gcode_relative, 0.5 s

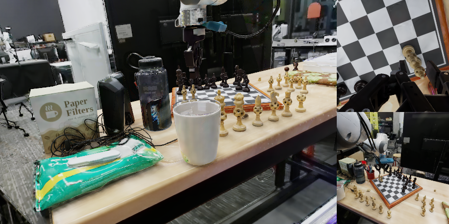R 574 98 125, 0 3 -100, -58 81 2, 36. Camera -72 584 266, 83 -46 -33, -51 -85 -9

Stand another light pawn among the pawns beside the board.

G91 G1 X1.2 Y6.8 Z-10.6 A0.3 B0.0 C0.0 S34.9
